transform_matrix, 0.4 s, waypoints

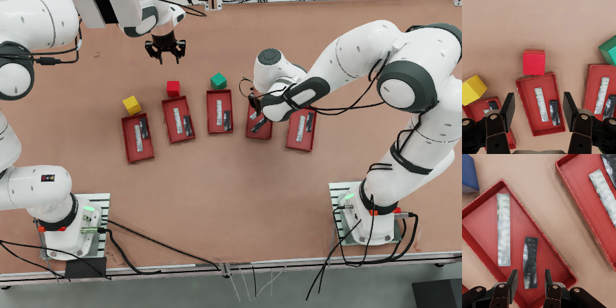R 340 -175 67, -1 -2 -100, -73 -68 2, 37. L 520 164 200, 0 1 -100, -2 -100 -1, 58. Camera -308 -25 1214, 40 -2 -92, -5 -100 0
right matrix: 0.680 -0.733 -0.007 0.340 -0.733 -0.680 -0.024 -0.175 0.013 0.021 -1.000 0.067; gripper: 0.037
left matrix: 1.000 -0.018 0.003 0.520 -0.018 -1.000 0.009 0.164 0.003 -0.009 -1.000 0.200; gripper: 0.058

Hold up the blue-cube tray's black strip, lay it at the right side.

right matrix: 0.682 -0.732 -0.010 0.343 -0.732 -0.681 -0.013 -0.169 0.003 0.016 -1.000 0.027; gripper: 0.038
